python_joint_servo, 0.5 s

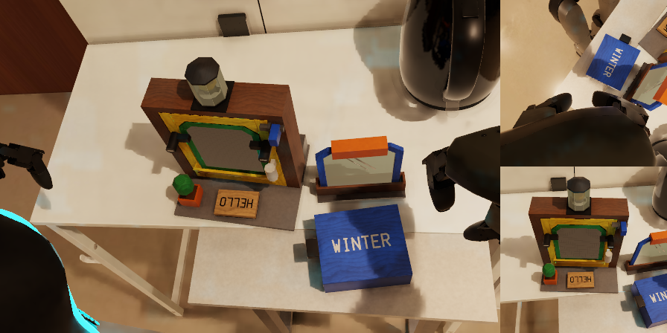R joints -63 -102 80 12 14 -40 12, 252 -267 188, -25 25 -93, 74 67 -2, 27, tips -30 65 127, -27 100 122, -56 44 54. L joints -25 116 -62 -4 -25 -32 5, 212 268 169, -15 -32 -94, 92 -40 -1, 55, tips 9 52 133, 6 115 136, 43 41 59. Camera 22 -196 708, 44 27 -86, 21 -96 -20
right.servo_j([-1.103, -1.786, 1.400, 0.215, 0.244, -0.706, 0.205])
right.gripper.move(0.027)
right.move_thumb(-0.030, 0.065, 0.127)
right.move_index(-0.027, 0.100, 0.122)
right.move_middle(-0.056, 0.044, 0.054)
left.servo_j([-0.434, 2.028, -1.074, -0.077, -0.434, -0.558, 0.080])
left.gripper.move(0.055)
left.move_thumb(0.009, 0.052, 0.133)
left.move_index(0.006, 0.115, 0.136)
left.move_middle(0.043, 0.041, 0.059)

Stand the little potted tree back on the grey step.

finish()
